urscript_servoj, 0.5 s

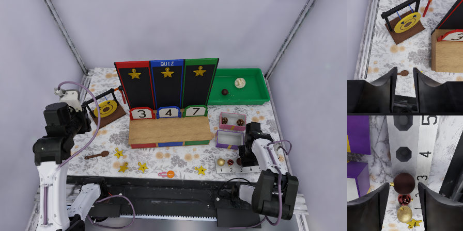R joints -9 72 39 -54 17 76, 178 -348 50, 1 -29 -96, -100 -7 1, 51. L joints 6 49 71 -58 -1 -1, 226 338 304, 81 12 -58, 14 -99 -1, 28. Camera -148 -20 999, 51 1 -86, 4 -100 1
servoj([-0.1649, 1.2637, 0.6860, -0.9483, 0.2908, 1.3316]) # right
rq_move(103) # right
servoj([0.1120, 0.8476, 1.2376, -1.0117, -0.0180, -0.0118]) # left
rq_move(170) # left

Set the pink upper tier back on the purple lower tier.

servoj([-0.1156, 1.3684, 0.9839, -1.1577, 0.3083, 1.4174]) # right
rq_move(123) # right
